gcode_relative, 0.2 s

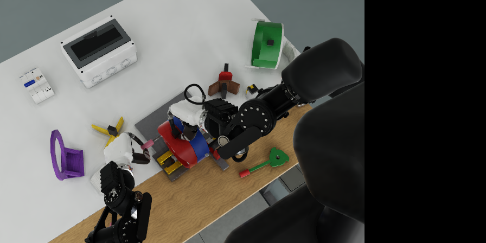R 400 31 180, -8 72 -68, 99 13 2, 14, tips -110 118 150, -123 159 165, -106 114 121, -122 112 104, -143 110 95. L 443 111 96, 5 -81 -58, 100 8 -3, 13, tips 48 118 186, 51 168 196, 52 125 145, 71 130 131, 93 133 126. Camera 27 244 1173, 36 -22 -91, -52 -85 0

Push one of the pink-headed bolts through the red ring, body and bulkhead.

T1 G91 G1 X-1.3 Y-0.7 Z1.2 A0.0 B0.0 C0.0 S0.0
T2 G91 G1 X-1.1 Y-2.4 Z1.2 A0.0 B0.0 C0.0 S3.9
